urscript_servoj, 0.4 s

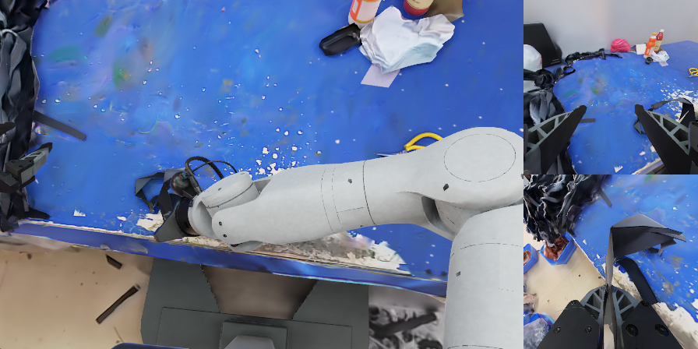R joints -16 -77 -29 -100 118 10 -27, 275 180 110, 9 59 -81, 67 -63 -39, 3. L joints 105 -74 -141 -114 15 36 -82, 357 404 265, 76 -30 -58, -38 -92 -1, 82. Camera 121 -17 902, 31 3 -95, 10 -100 0
servoj([-0.2829, -1.3441, -0.5088, -1.7436, 2.0577, 0.1737, -0.4744]) # right
rq_move(244) # right
servoj([1.8316, -1.2875, -2.4662, -1.9827, 0.2646, 0.6270, -1.4279]) # left
rq_move(0) # left

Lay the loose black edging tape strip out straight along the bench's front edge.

servoj([0.0774, -1.2433, -0.8864, -1.9388, 1.7407, 0.5535, -0.3686]) # right
rq_move(255) # right
